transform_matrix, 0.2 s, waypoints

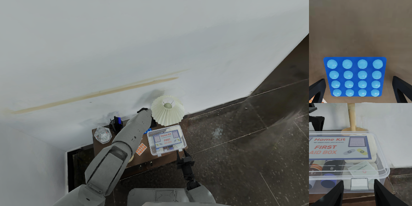R 381 -94 47, 96 20 -21, 21 -98 0, 41. L 547 128 14, -1 1 -100, 31 -95 -1, 89. Base. Camera 159 59 1020, 51 1 -86, 1 -100 -1
right matrix: 0.202 0.207 0.957 0.381 0.044 -0.978 0.202 -0.094 0.978 0.001 -0.207 0.047; gripper: 0.041
left matrix: 0.950 0.314 -0.008 0.547 0.314 -0.950 0.007 0.128 -0.005 -0.009 -1.000 0.014; gripper: 0.089
base: 0.000 0.000 0.000

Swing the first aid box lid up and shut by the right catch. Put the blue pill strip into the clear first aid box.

right matrix: 0.203 0.221 0.954 0.385 0.042 -0.975 0.217 -0.091 0.978 -0.004 -0.207 0.046
left matrix: 0.951 0.310 -0.009 0.548 0.310 -0.951 0.001 0.122 -0.008 -0.004 -1.000 0.013
